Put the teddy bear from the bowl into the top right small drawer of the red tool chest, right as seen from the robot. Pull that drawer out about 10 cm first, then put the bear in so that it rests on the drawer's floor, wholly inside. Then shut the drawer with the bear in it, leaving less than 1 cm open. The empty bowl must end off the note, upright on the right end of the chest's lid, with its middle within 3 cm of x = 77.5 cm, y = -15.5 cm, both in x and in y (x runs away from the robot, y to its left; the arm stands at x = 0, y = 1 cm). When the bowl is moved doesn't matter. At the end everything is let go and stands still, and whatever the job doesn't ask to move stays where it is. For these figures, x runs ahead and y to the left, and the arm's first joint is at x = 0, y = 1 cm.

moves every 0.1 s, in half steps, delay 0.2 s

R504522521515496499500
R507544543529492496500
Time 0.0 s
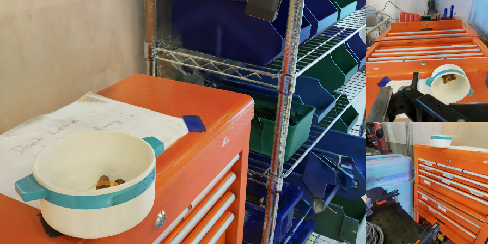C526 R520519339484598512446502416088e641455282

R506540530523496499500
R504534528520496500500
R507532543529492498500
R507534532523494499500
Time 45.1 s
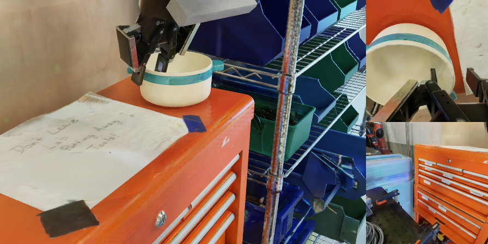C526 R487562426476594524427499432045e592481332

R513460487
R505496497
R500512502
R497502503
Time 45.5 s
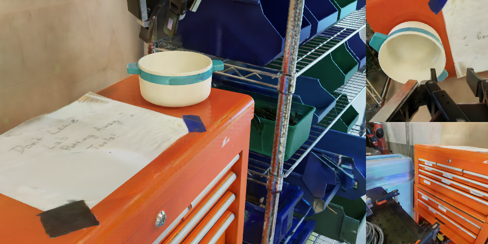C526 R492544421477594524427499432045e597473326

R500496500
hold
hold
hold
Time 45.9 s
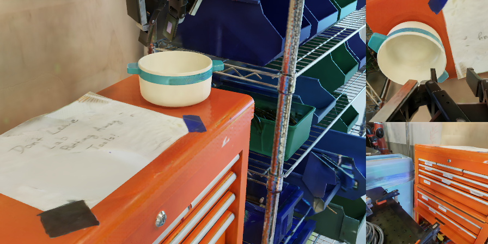C526 R491546421477594524427499432045e597474326

hold
hold
hold
hold
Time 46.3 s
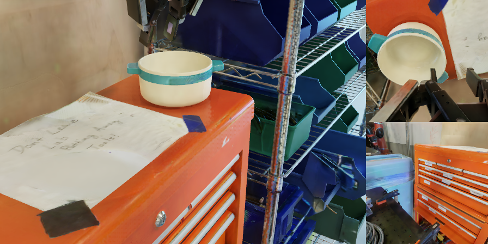C526 R492546421477594524427499432045e597473326

hold
hold
hold
hold
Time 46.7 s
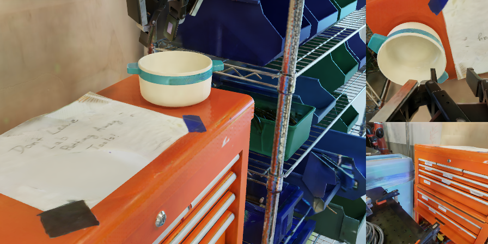C526 R491546421477594524427499432045e597473326

hold
hold
hold
hold
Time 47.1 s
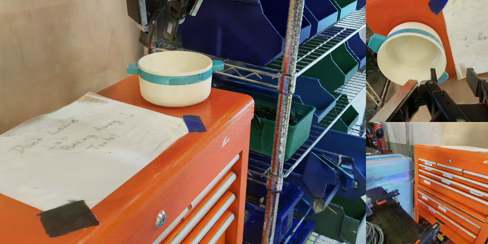C526 R491546421477594524427499432045e597473326

done
